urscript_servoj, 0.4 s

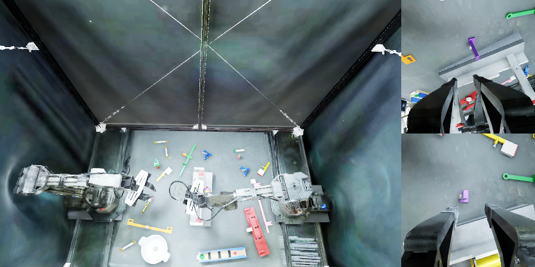R joints 5 17 2 -28 43 36, 12 67 135, 27 51 -81, 95 -27 15, 30. L joints 3 -38 49 1 52 -152, 8 214 171, 2 -45 -89, 89 -40 22, 18. Camera -219 19 1244, 45 -2 -89, 1 -100 2
servoj([0.0870, 0.3041, 0.0316, -0.4947, 0.7445, 0.6306]) # right
rq_move(132) # right
servoj([0.0459, -0.6654, 0.8633, 0.0102, 0.9009, -2.6454]) # left
rq_move(182) # left

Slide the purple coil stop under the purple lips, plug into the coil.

servoj([0.0473, 0.3270, 0.0333, -0.3750, 0.6991, 0.5772]) # right
rq_move(137) # right
servoj([0.0412, -0.6586, 0.8676, 0.0120, 0.8958, -2.6355]) # left
rq_move(181) # left
